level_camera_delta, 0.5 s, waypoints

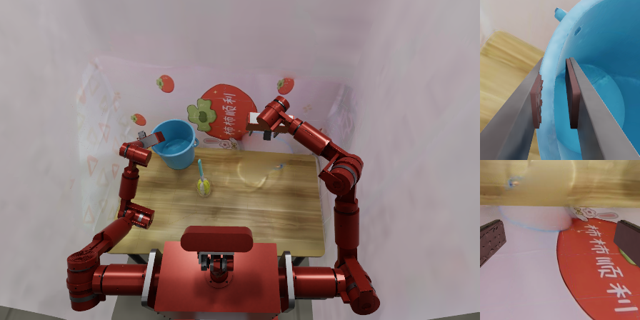R 111 873 721, -9 92 38, -100 -10 0, 94. L -370 1015 785, 4 72 69, 91 -32 27, 13. Camera 1264, 2 83 56, 100 -2 0

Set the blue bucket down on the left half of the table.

R500500500500500500499 L431570472493487504487
